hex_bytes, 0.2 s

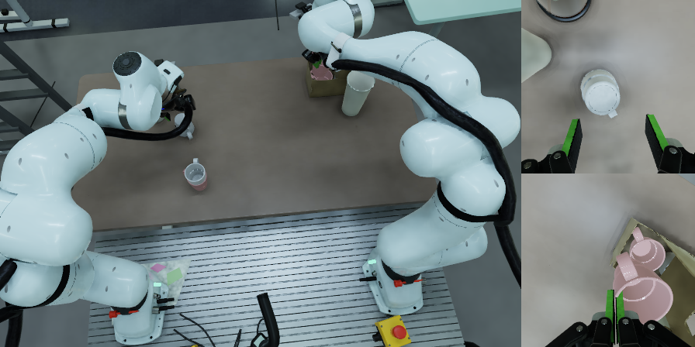R 159 944 788, -4 100 4, 80 0 60, 4. L -278 1016 647, 12 97 20, 98 -15 12, 70. Camera 1131, -2 92 40, 100 2 0

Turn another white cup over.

7F583A7FE71376E7FEFFF7FF7CD81296084989839A
